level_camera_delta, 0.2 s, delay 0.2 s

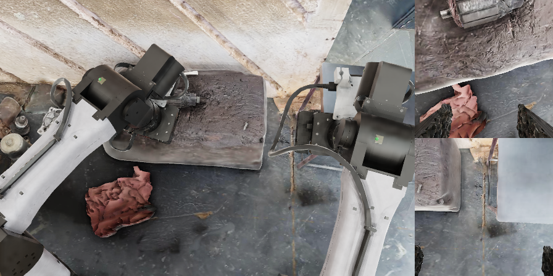R 213 644 311, 2 88 48, 100 2 -8, 94. L -99 726 369, 10 95 31, 95 0 -30, 53. Camera 963, 0 91 42, 100 0 0

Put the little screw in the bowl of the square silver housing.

L623527523498505496479
